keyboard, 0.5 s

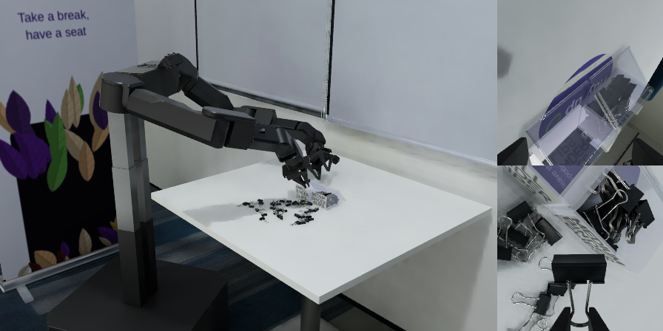R 204 704 1733, 46 87 17, 89 -44 -12, 10. L 293 744 1950, 13 56 -82, 50 -75 -44, 60. Camera 802, 0 34 94, 100 0 0

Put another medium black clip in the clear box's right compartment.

R> d19 r5 w2 k8 q16 l9 x10
